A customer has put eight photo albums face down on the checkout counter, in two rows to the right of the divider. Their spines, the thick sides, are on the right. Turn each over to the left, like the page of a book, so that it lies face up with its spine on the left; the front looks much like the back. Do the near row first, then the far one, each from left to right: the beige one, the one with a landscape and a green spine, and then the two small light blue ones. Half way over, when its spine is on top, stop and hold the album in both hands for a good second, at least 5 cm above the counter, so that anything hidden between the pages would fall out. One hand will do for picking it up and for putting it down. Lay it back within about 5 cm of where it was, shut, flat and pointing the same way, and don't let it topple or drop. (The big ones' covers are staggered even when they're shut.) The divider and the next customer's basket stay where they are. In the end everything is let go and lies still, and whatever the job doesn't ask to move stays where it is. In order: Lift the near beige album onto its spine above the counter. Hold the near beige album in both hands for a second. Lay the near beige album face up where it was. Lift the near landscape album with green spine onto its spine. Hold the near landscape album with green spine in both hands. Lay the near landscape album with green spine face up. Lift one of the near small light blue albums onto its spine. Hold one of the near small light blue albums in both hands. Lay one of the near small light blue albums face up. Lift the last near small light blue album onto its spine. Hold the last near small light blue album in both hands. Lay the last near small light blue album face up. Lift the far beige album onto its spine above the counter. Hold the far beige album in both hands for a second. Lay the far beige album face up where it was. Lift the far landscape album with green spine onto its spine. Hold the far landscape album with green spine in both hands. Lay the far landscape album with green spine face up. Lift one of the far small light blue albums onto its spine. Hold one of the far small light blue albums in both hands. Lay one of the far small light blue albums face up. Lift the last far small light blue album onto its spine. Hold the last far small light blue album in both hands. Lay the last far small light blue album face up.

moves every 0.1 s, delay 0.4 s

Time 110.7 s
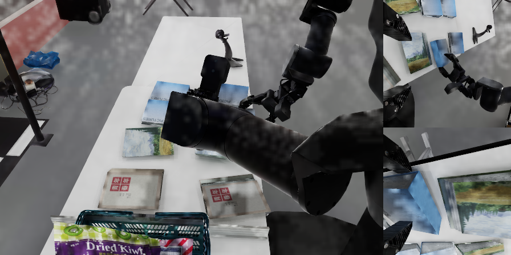C539 R551685489437576517427435520084e620578524 L520622410536560571589500455081e551558302

R501501501
R505502500500500498500
R507501498
R507500498
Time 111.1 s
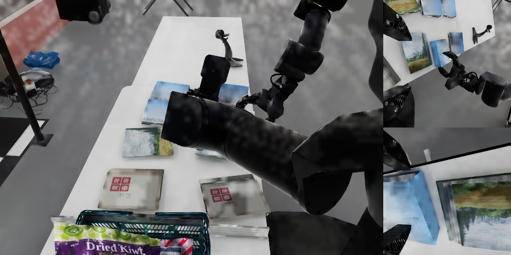C539 R550687489449585514418447523095e617576525 L520622410536560571589500455081e551558302

R507500498
R504500499
hold
hold
